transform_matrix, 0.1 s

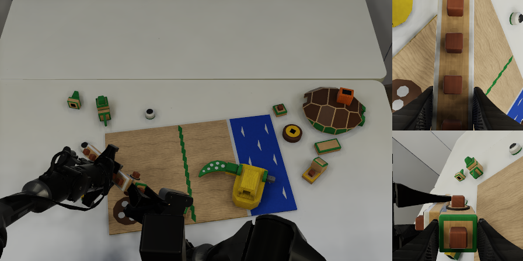R 265 123 121, 83 54 -17, 28 -65 -71, 30. L 315 192 110, 57 -22 -79, 69 -39 61, 31. Camera -239 -34 1082, 58 3 -82, 6 -100 0
right matrix: 0.492 0.275 0.826 0.265 -0.543 -0.645 0.538 0.123 0.681 -0.713 -0.168 0.121; gripper: 0.030
left matrix: 0.442 0.693 0.570 0.315 0.894 -0.390 -0.220 0.192 0.070 0.607 -0.792 0.110; gripper: 0.031

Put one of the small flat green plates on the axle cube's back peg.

right matrix: 0.487 0.275 0.829 0.267 -0.548 -0.643 0.535 0.122 0.680 -0.714 -0.163 0.121; gripper: 0.000
left matrix: 0.431 0.697 0.574 0.317 0.901 -0.374 -0.222 0.191 0.060 0.612 -0.789 0.112; gripper: 0.000
